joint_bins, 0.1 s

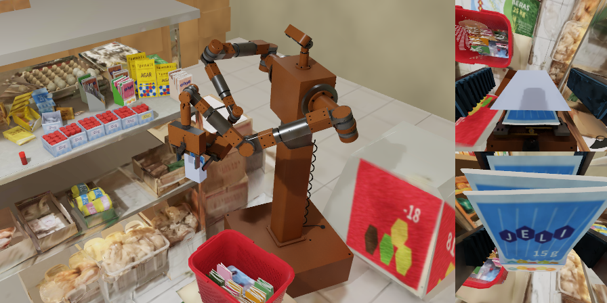R joints 10 109 -34 -90 14 60 122, 537 120 -105, 77 55 -31, 58 -81 0, 77. L joints -155 -110 114 -66 -15 130 -74, 580 152 -61, 2 2 -100, 58 -82 -1, 88. Camera 906 1538 957, -28 -78 -56, -94 34 0

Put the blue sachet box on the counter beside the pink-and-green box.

137 126 134 117 141 143 128 206 130 136 126 122 127 132 134 255
